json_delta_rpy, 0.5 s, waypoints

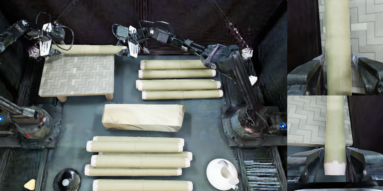R 359 117 131, 11 76 -64, 98 2 19, 43. L 352 385 142, 21 -42 -88, -97 -1 -23, 48. Camera -303 17 959, 44 -2 -90, -1 -100 2

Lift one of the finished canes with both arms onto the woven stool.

{"right": {"position": {"x": -4.0, "y": -0.2, "z": 2.9}, "rotation": {"roll": 0.1, "pitch": 0.0, "yaw": 0.3}, "grip": 0.89}, "left": {"position": {"x": 2.4, "y": 9.4, "z": -7.4}, "rotation": {"roll": 0.0, "pitch": 0.5, "yaw": 1.9}, "grip": 0.97}}
